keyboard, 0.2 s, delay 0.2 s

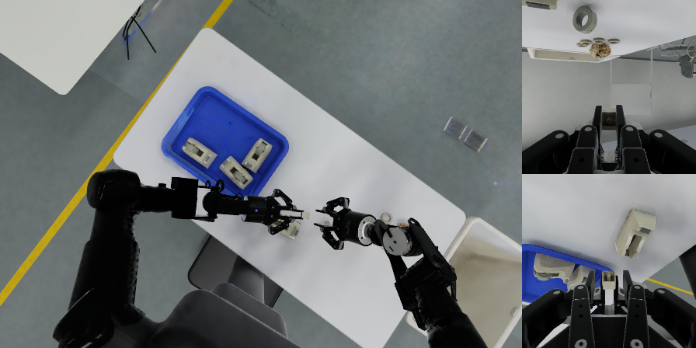R 168 807 -97, -50 86 7, -14 0 -99, 36. L 112 837 -90, 95 29 -14, 14 0 99, 17. Camera 1003, 0 100 3, 100 0 0

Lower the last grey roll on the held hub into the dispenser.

R> d5 w2 i1 e8 j2 x1 L> x4
